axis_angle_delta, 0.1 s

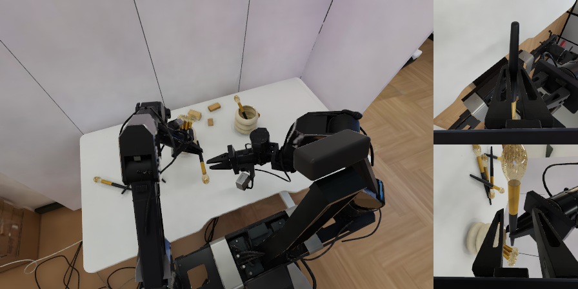R 274 81 175, 28 93 -24, 15 20 97, 33. L 350 104 158, -27 -68 -68, -3 -70 71, 11. Camera -44 193 802, 51 -21 -83, -37 -93 0

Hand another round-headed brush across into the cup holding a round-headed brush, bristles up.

right position: 0.6 2.0 -1.0; rotation: -0.70 -0.41 0.58 0.9; gripper: 2.8
left position: 0.0 0.0 0.0; rotation: 0.39 -0.79 -0.48 0.1; gripper: 0.0
